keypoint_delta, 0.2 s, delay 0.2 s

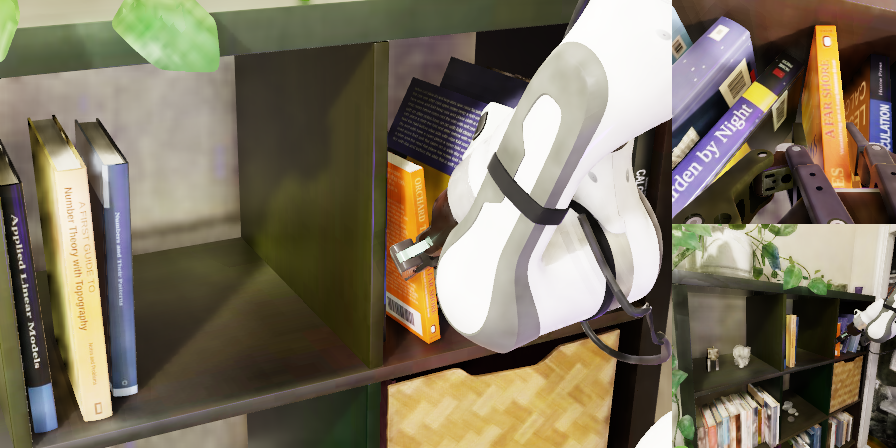R 90 441 990, -30 65 70, -85 16 -51, 31. Camera 532, 0 37 93, 100 0 0

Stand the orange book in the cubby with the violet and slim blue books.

R518468458503501501496501496
